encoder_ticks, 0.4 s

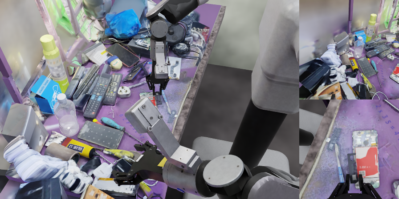R joints 70 31 -94 -85 17 31 57, 396 -21 48, -7 30 -95, 96 27 2, 19. L joints 28 41 -57 -120 -17 56 -68, 357 428 289, 74 -31 -59, -38 -92 1, 70. Camera 233 707 818, 17 -65 -74, -97 -25 -1
2843,2399,981,1079,2242,2398,2695,19,2361,2514,1394,683,1856,2683,1270,70

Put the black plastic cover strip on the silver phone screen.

2832,2527,987,1009,2252,2394,2679,6,2361,2514,1394,683,1856,2683,1270,70
